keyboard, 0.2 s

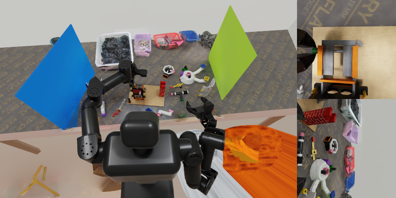R 286 961 544, -28 26 93, 96 -1 29, 94. L -145 1106 748, -1 100 -1, -9 -1 -100, 11. Camera 1178, -1 87 49, 100 1 0

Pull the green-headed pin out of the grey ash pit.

L> a5 x11
